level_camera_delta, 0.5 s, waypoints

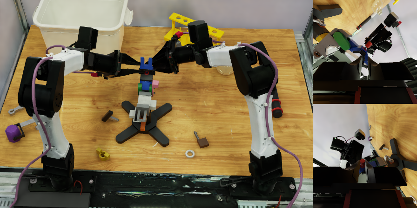R -20 1020 1027, -97 25 5, 23 95 -20, 14. L -56 995 990, 89 42 19, 9 -56 82, 16. Camera 1199, 0 77 64, 100 0 0

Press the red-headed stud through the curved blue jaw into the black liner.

R500500499499501500486 L500500500500500500484
